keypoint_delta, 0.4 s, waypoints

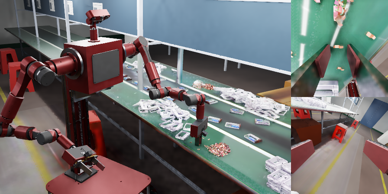R -231 777 1149, 76 36 -53, -44 -31 -84, 92. L 321 865 1562, 0 100 -1, -54 0 -84, 31. Base. Camera 880, 0 34 94, 100 0 0

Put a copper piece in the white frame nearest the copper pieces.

R500500500500500500500500500 L500503500503499504498499496 B500500500
